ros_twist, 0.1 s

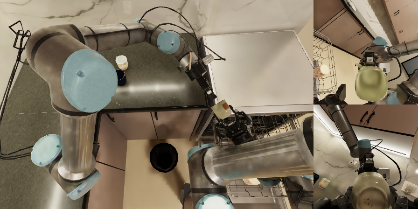R 367 -277 1029, 60 74 29, 58 -66 48, 63. L 403 -234 1043, -61 -74 -28, -54 13 83, 88. Camera 33 -155 1662, 40 21 -89, 33 -94 -7

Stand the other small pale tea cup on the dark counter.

right_twist: {linear: {x: 0.000, y: 0.000, z: 0.000}, angular: {x: 0.00, y: 0.00, z: 0.00}}
right_gripper: {position: 0.022}
left_twist: {linear: {x: -0.022, y: -0.031, z: -0.011}, angular: {x: 0.00, y: 0.00, z: 0.00}}
left_gripper: {position: 0.088}
